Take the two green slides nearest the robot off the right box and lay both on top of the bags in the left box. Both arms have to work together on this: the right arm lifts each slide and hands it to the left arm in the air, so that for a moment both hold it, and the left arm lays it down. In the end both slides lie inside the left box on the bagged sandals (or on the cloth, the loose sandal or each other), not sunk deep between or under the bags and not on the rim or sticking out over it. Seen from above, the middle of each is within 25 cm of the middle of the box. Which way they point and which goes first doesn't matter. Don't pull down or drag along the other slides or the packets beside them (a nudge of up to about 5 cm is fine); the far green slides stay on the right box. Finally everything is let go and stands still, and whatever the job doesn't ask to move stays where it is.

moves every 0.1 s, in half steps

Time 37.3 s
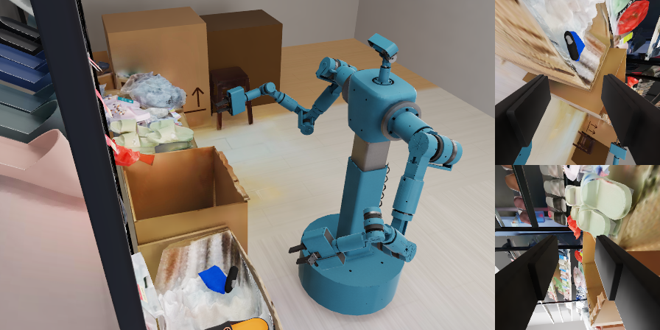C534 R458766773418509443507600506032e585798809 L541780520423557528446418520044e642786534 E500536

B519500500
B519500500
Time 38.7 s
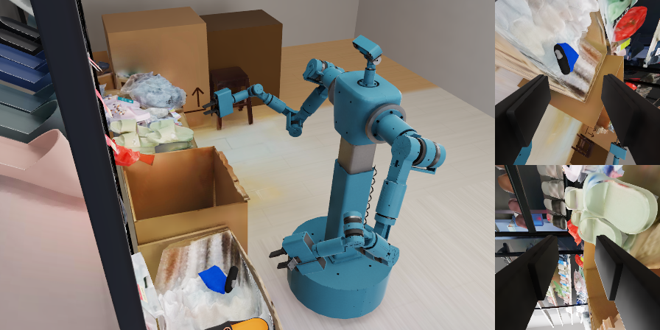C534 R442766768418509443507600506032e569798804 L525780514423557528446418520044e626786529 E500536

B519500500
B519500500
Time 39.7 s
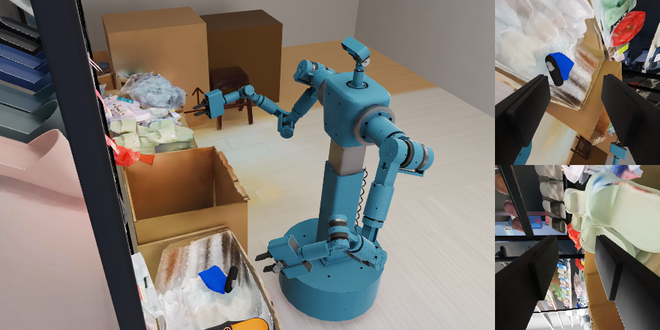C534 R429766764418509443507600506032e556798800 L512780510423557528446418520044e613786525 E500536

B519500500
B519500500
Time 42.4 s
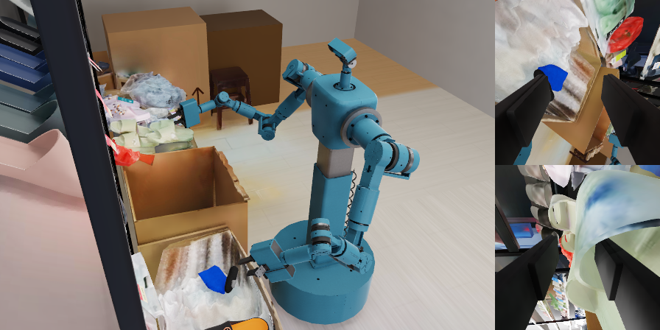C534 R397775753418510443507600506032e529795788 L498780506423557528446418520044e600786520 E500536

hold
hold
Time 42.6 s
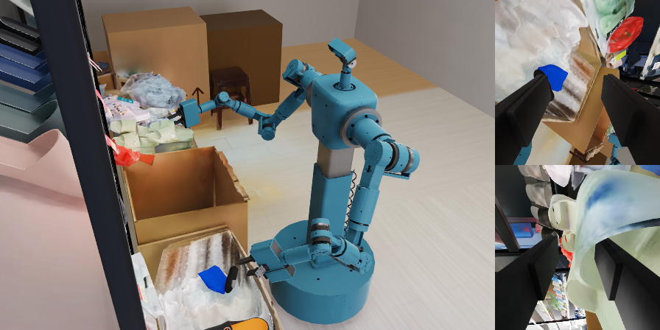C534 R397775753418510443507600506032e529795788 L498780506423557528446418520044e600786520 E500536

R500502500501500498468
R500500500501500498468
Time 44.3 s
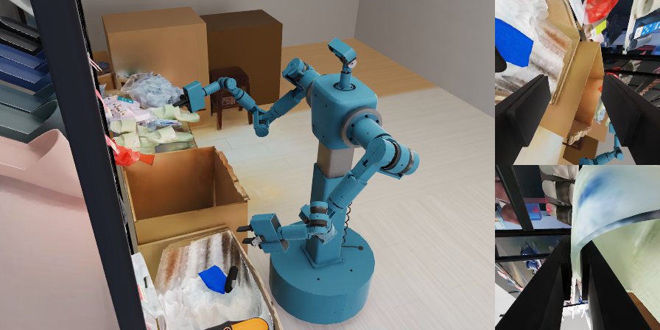C534 R410747735425516436512599510005e519789788 L494771541418541540463409517044e572787565 E500536

R543500388504482493495 L477458596513508517500
R542498390504484493495 L481468591510506514500e445414625
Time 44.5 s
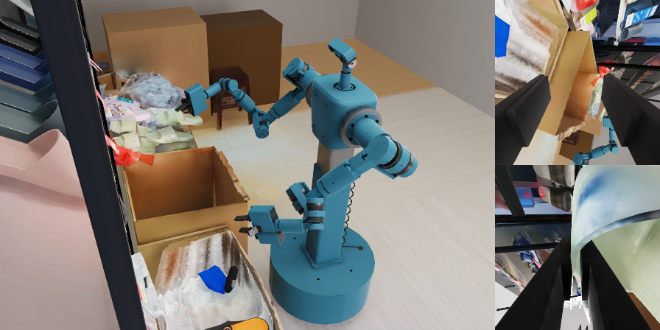C534 R414747724430519432514598513005e518788785 L492767550417534544469406515044e562778581 E500536

R543498388502484492495 L481470584511510512500e523474566
R525496435501490496495 L492480550504502508500
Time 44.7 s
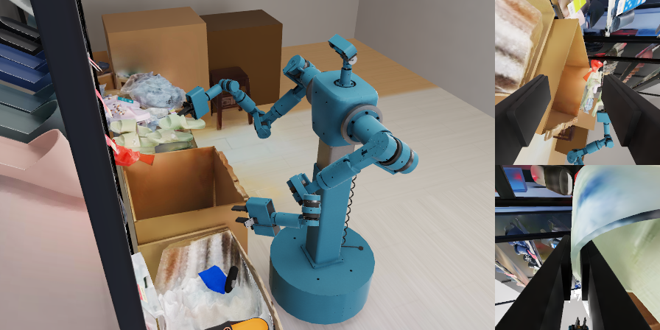C534 R418747715433521429516598514005e518786781 L490764557417529548473404512044e562774587 E500536

R524494436504490495495 L496490547504506506500
R520498452502492494495 L498490539503504503500
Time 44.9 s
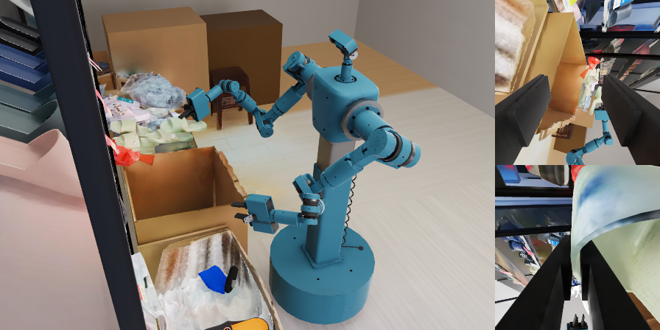C534 R421747708437523426517597516005e520783778 L489763563417526550476404511044e570775589 E500536

R507496485e528470484 L505498512498494499500
R520498452503492497495 L497486541501498504500
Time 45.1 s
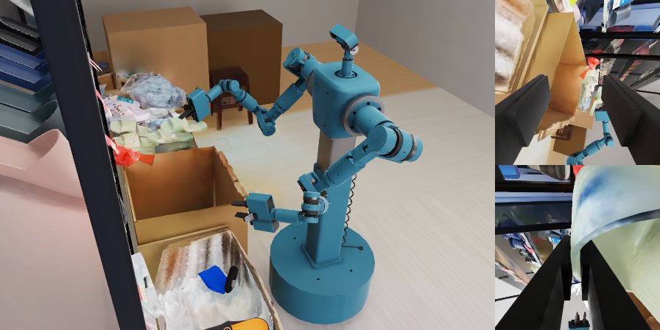C534 R421746707437523426517597516005e522780776 L489763563417526548476404511044e574775590 E500536

R538498403504486493495 L490480577506504508500
R542496388503484490495 L490486589504504508500
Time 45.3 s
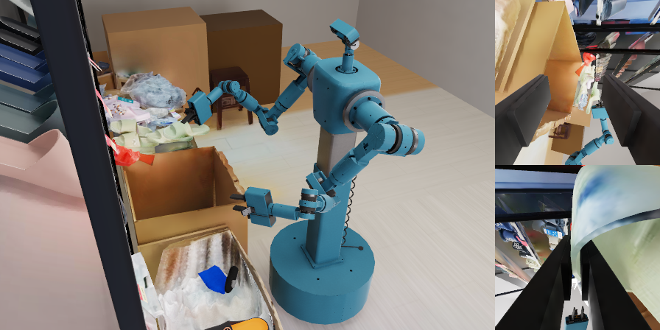C534 R426747694443527422519596519005e523776770 L487761573416521551481402509044e585775593 E500536

R543496386503482490495 L490488589504504508500
R545494386504482493495 L492490592504504508500
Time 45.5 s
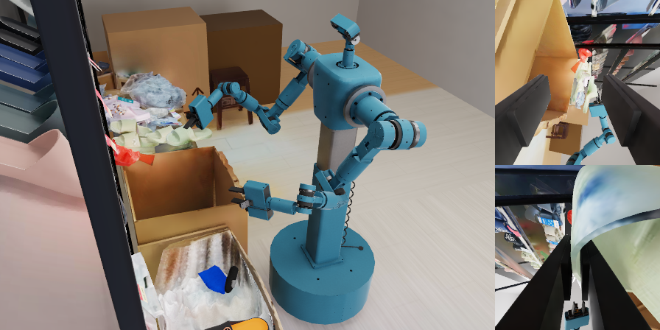C534 R431748682449530419522595522005e523772765 L485759583416517552485401508044e594775595 E500536

R544494388504484493495 L490492591504506508500
R542496388503484490495 L488496591506506506500
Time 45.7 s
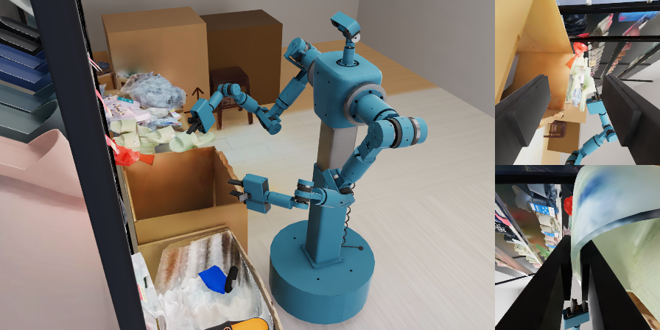C534 R435747669455533417523594525005e522770758 L484757592417513554489401506044e599776597 E500536

R542498388502482492495 L484496589506506508500e540520498
R542498389504482493495 L484500589504506508500e535518496
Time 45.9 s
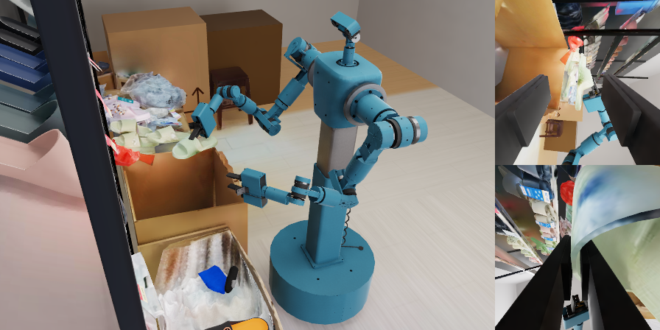C534 R440748657462536415524593528005e520768752 L481757602417509556492400504044e603777597 E500536

R544498388505482491495e479480428 L483502591503506505500
R539494399502484492495e481480435 L483502591504506506500
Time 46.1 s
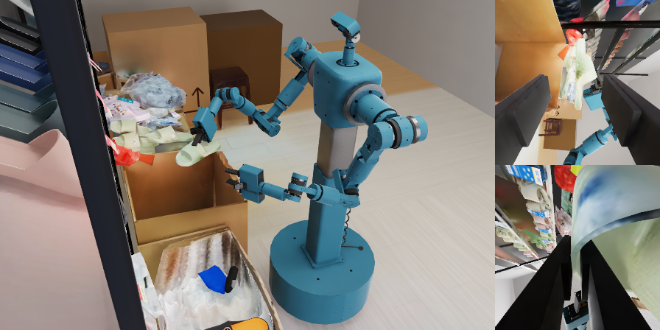C534 R445748646469539413526591531005e518765744 L480757611418507557494400503044e606778598 E500536

R535496410502486494495 L482498589504504508500e517512499
R524498438503492497495 L485502587504504508500e513512494
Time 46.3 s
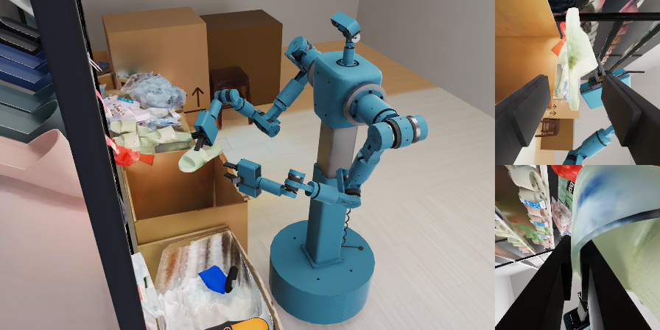C534 R448748637474540412526590534005e516763739 L477757621419503558497400501044e607778599 E500536

R515496459501494498495 L485502586504504508500
R506498481e484494503 L489500566503504505500
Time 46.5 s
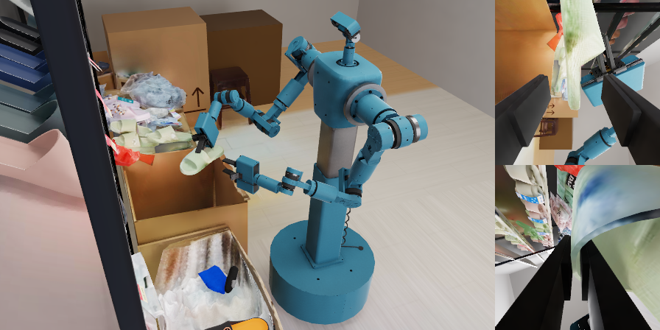C534 R449748633476540412526590534005e515762738 L476757629419500559500400500044e608778599 E500536

R501500496e484496516 L492498544e497510478
L495500522e498512472
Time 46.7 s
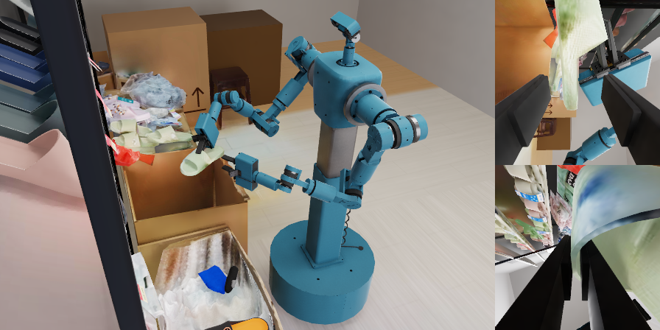C534 R449748633476540412526590534005e514762739 L475757633420499560500400499044e608779598 E500536

L502502507
hold
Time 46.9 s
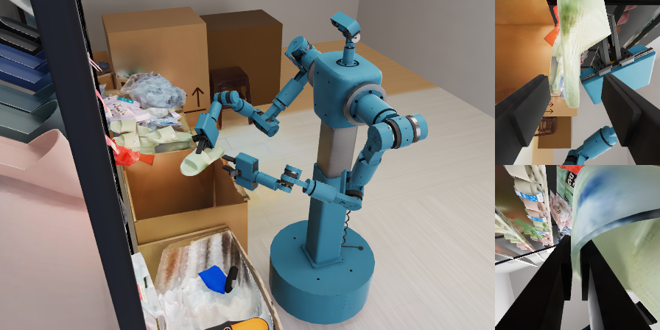C534 R449748633476540412526590534005e514762739 L475757634420500560500400500044e608779597 E500536

hold
L489502507
L479504514502500501500
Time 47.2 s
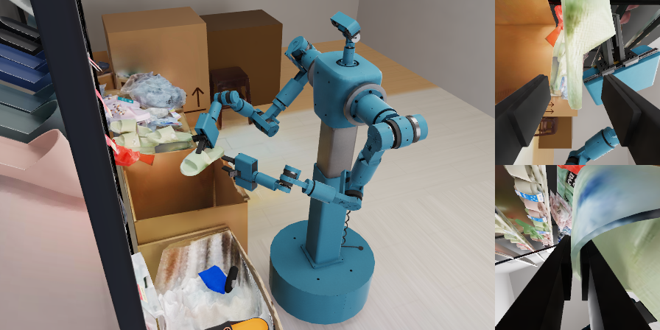C534 R449748633476540412526590534005e514762739 L474759635420500560500400500044e607779596 E500536

L465506523503500503500e476502463
L457508528503498503500e468502454
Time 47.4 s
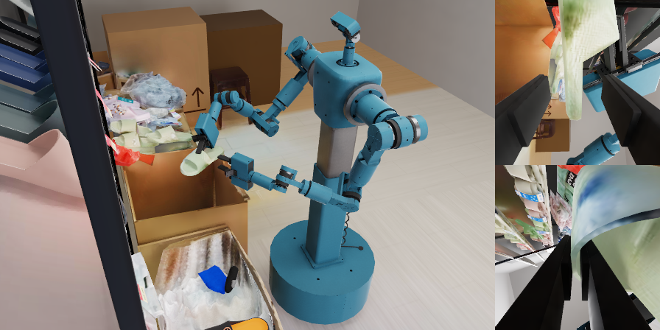C534 R449748633476540412526590534005e514762739 L469759637419498559501400498044e604779594 E500536

L464506528
L469500526
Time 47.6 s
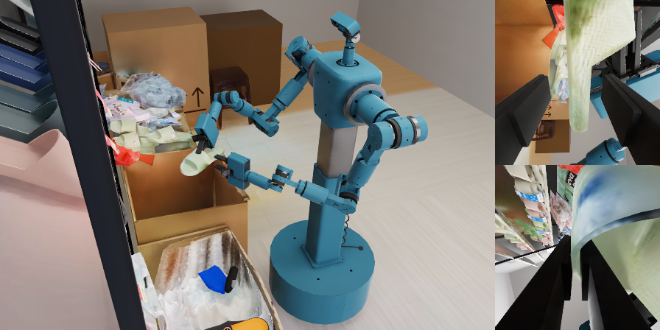C534 R449748633476540412526590534005e514762739 L466760640419498559501400498044e601778592 E500536

L472498521e470494476
L476498517e472496464
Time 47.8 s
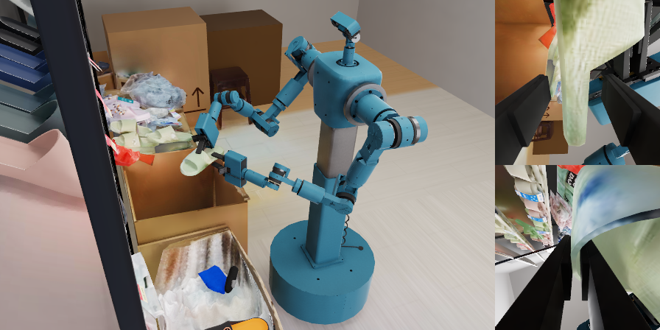C534 R449748633476540412526590534005e514762739 L463759642419497559501400496044e599778591 E500536

L488498511497502501460
L497498501500500500460
